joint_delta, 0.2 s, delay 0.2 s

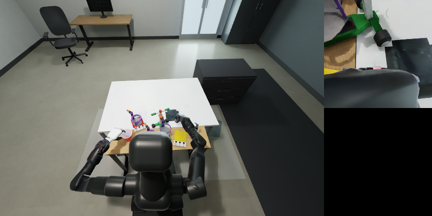R joints -65 -26 51 47 -9 23 26, 628 -155 42, 0 64 -77, 100 1 0, 13, tips -53 96 164, -57 129 176, -50 91 113, -69 94 108, -86 95 101. L joints -10 60 -4 -20 25 -3 -22, 406 312 137, 24 -17 -96, 85 -44 29, 45, tips -5 113 152, -4 179 160, 16 107 102, 27 112 103, 43 113 105. Camera -95 -35 1141, 63 1 -78, 2 -100 0

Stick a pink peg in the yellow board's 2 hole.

R502495498495503497500491 L500500500500500500500505t500500500i500500500
